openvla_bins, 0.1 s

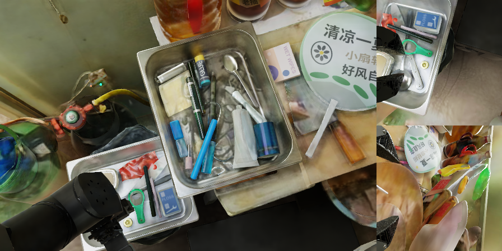R 678 -125 542, -50 -46 74, 80 -57 19, 92. L -174 225 879, -1 30 95, -86 49 -16, 32. Camera 757, 1 -28 -96

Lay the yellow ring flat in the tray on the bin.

128 128 128 128 128 128 255 128 126 121 127 128 128 89
